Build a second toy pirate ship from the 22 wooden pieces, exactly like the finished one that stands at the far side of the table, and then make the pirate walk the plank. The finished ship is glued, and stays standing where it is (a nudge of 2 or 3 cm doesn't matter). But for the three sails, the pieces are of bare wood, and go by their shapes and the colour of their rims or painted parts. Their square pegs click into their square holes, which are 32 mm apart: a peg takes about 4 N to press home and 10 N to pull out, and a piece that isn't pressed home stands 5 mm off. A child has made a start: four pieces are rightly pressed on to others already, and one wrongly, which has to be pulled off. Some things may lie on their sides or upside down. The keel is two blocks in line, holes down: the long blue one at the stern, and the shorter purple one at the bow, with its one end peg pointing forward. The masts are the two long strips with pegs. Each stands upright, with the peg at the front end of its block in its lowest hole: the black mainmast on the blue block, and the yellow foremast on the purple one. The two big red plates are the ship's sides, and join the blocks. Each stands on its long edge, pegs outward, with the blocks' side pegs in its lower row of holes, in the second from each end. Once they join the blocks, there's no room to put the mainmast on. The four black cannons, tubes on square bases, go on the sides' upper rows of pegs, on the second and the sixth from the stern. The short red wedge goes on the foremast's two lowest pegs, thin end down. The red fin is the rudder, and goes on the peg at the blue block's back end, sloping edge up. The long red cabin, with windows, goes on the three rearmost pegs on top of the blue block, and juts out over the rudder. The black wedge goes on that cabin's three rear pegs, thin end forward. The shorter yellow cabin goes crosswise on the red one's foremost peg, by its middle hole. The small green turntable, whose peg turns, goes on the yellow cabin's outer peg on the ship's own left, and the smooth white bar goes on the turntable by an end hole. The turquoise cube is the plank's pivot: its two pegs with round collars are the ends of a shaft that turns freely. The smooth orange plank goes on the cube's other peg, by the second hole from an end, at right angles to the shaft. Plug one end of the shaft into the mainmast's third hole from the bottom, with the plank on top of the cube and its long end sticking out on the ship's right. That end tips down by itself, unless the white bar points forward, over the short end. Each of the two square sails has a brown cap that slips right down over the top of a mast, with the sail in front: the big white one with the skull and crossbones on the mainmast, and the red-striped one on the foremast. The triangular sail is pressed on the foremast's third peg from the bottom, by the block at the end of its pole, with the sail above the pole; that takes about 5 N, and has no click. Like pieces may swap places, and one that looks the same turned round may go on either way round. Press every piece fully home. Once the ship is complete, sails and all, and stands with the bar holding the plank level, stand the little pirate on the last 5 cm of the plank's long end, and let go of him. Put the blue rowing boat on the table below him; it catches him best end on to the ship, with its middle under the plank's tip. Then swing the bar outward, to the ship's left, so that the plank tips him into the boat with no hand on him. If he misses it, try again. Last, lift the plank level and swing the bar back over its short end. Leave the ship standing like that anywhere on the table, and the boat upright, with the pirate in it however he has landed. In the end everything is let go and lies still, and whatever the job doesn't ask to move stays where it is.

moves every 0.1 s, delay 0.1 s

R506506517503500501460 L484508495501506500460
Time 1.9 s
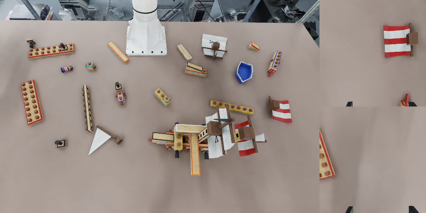C565 R285634352496599510403498476087 L694621358508600497404509527088

R512512533506499502460 L468516490501513500460
R521521556512499503460 L445526482502524501460
R527527574517498505490 L427534476503533501490
R531531587521498506473 L415539472504541501469
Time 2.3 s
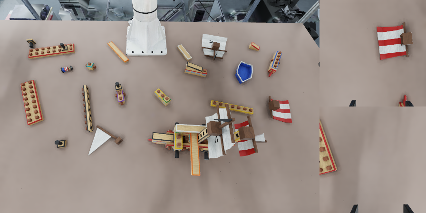C565 R288637358494599515403498475067 L688625356508600498407508536071

R533533594524498507487 L408543471504547502485
R534533598526498507500 L404544470504551502500
R535533599527498507500 L403545470504553502500
R535533600527498507500 L403546470504555502500
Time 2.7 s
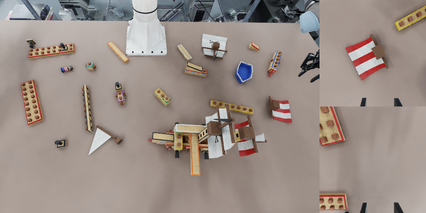C565 R297646383488592536404498473047 L664636348506600499430505571048

R535533600527498507500 L403546470503555502500
R535533600526498507500 L403547470503555503500
R535533599525498506500 L402547470503554503500
R530529587521498505500 L403546470502552503500
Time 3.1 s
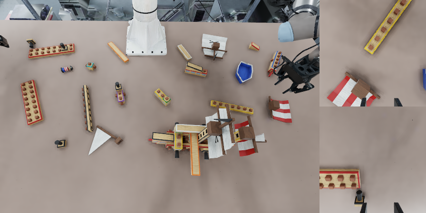C565 R306655407483581555404499471047 L641647341503600499469502595048

R525525576517498504500 L403546471502549503500
R516517554511499503500 L414540474501541502500
R510510535507499502500 L425535478501534502500
R505505520504500501500 L447524485500523501500
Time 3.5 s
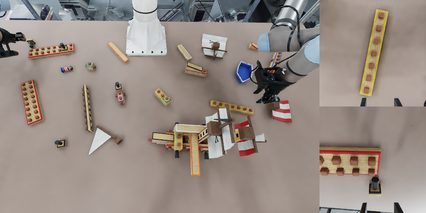C565 R311660422480573565405500470047 L622657334501600500504500600048

R502502510 L466515490500514501500
R500501505 L481508495500508500500
R500500502 L491504497500504500500
L495502498
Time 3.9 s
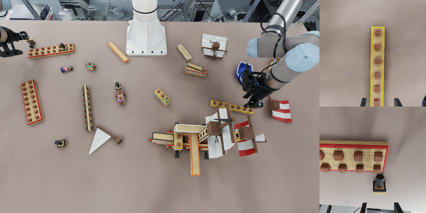C565 R312661426479572567405500470047 L611662332501600500519500598048

L498501499
hold
hold
hold
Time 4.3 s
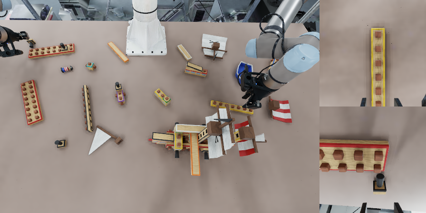C565 R312661426479571567405500470047 L611662331501600500520500598048

hold
R497513505500501500500 L497513501
R494527510500502500500 L493527502
R492536515 L491537502
R492540518500503500500 L491541502
R494537520 L493540502
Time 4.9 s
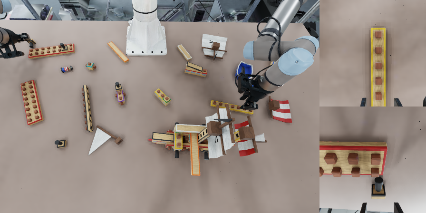C565 R310667428480571567404500471047 L609668332501600500520499598048

R494532521 L496538501
R496525518 L497531501
R497519516 L499525500
R499513511 L499516500
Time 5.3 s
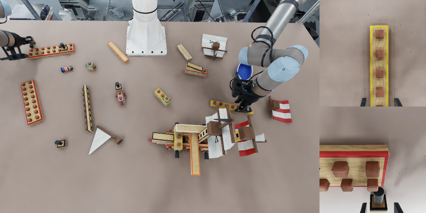C565 R309674432481571567404500473047 L608676332501600500520499598048

R500508507 L499510500
R501505503 L499505500
R501503501 L499503500
R502502500
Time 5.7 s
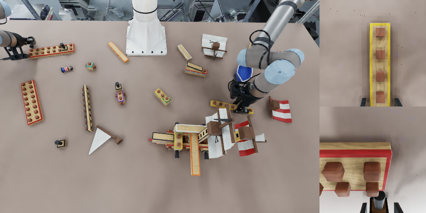C565 R308676435481571567404500473047 L608679332501600500520499598048

R502501500
hold
hold
hold
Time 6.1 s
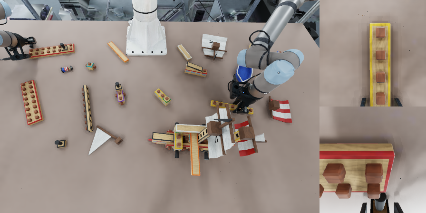C565 R309676435481571567404500473047 L608680332501600500520500598048

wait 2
R500500500500500500460 L501499500500501500460
R500500500500500500460 L501499500500501500460
R500500500500500500460 L501499500500501500460
hold
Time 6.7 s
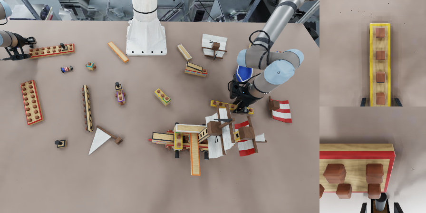C565 R309676435481571567404500473034 L608680332501600500521500598039

R500500500500500500466 L501500500500500500462
R500500500500500500469 L501500500500499500469
R500500500500500500469 L500500500500499500469
R500500500500500500469 L500500500500499500469
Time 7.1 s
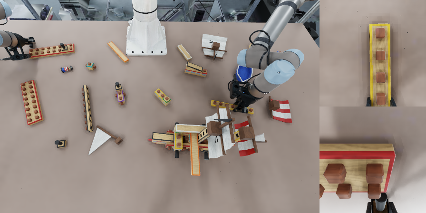C565 R309676435481571567404500473031 L608679332501600500521500598032

hold
hold
hold
hold
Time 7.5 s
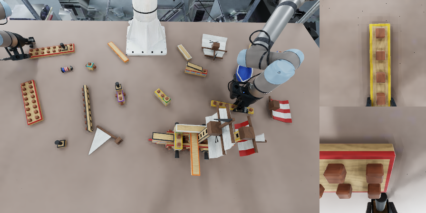C565 R309676435481571567404500473031 L608679332501600500520500598032

R500486500 L500486500
R500473500 L500473500
R503453498 L495454500
R505438497 L491440500
R511434493492498505490 L470432500
R517435489485495510490 L451429500
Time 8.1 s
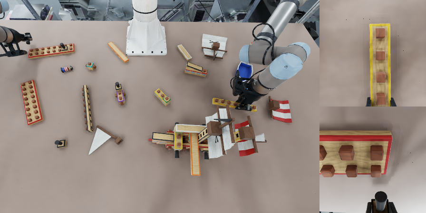C565 R310665434481572567404500473031 L606668332501600500520500598032

R518447487474491515490 L429437499
R519458485465489520490 L412446497
R520469484457488519490 L401460495500499500490
R523477482451487518490 L393470494500497500490
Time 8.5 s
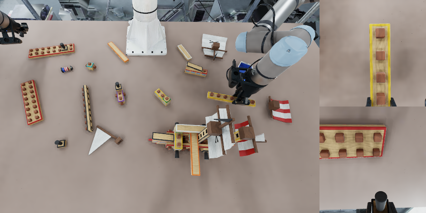C565 R313653431464580548408479467031 L589653331501600500520500598032

R527484480448488512490 L390480492500493500490
R531490479446488506490 L387487490500490500490
R534497478445488497490 L387494488500487500490
R536503479444487491490 L387500487500485500490
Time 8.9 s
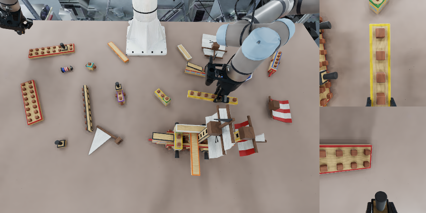C565 R317649427450586508416454471031 L563649329501600500514500599032

R536510480444486482490 L387506485500485500490
R537515481444484475490 L387510484500485500490
R537519482445482466490 L387515482500488500490
R538522484446480459490 L388519481500491500490
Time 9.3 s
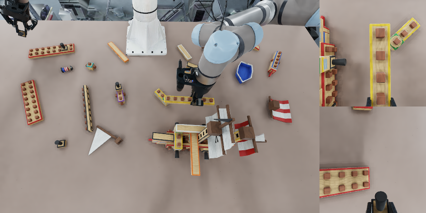C565 R320650423453585476417448482031 L539650325501600500502500600032

R538525486448478452490 L390525479500494500490
R539527490451476446490 L391530478500497500490
R537527492455475443490 L398541478
R536527496459474442490 L405550478
